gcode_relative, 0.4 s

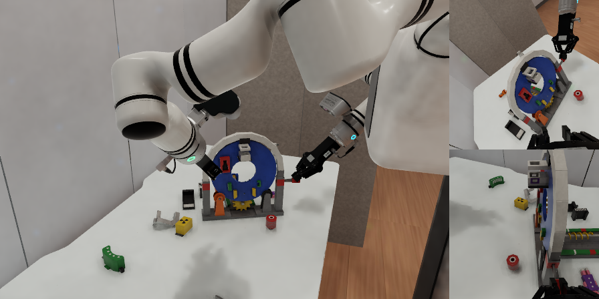R 222 -88 108, 62 33 -71, 45 -89 -2, 8. L 363 173 228, 8 -80 -59, -82 28 -49, 25. Camera 117 763 515, 32 -88 -37, -94 -34 0

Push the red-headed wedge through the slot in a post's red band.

T1 G91 G1 X10.6 Y4.6 Z0.0 A-0.1 B0.0 C0.0 S0.0
T2 G91 G1 X0.0 Y0.0 Z0.0 A0.0 B0.0 C0.0 S24.0
